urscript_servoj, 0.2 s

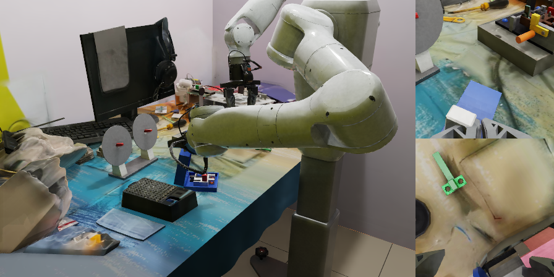R joints -137 67 120 -113 40 -9 44, 324 -103 138, -14 10 -98, 57 82 0, 59. L joints -22 48 52 -130 -35 8 -34, 277 246 120, 66 -56 -49, -64 -77 1, 0. Camera -335 999 522, 55 -75 -36, -81 -59 -1
servoj([-2.3962, 1.1682, 2.0929, -1.9718, 0.6985, -0.1558, 0.7753]) # right
rq_move(65) # right
servoj([-0.3825, 0.8454, 0.9126, -2.2763, -0.6191, 0.1383, -0.6016]) # left
rq_move(255) # left

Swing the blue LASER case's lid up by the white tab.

rq_move(60) # right
servoj([-0.4748, 0.7345, 0.9154, -2.1862, -0.6753, 0.1815, -0.6142]) # left
